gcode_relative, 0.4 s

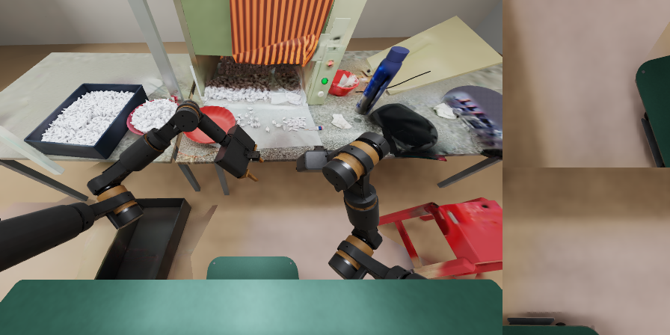R 454 -200 134, 43 0 -90, 0 -100 0, 72. L 463 -17 112, -18 -65 -74, -97 26 1, 72. Base. Head 0 57. Camera 147 2 610, 54 0 -84, 0 -100 -1

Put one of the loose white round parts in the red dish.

M100 (base) 19.2 -1.8 0.0
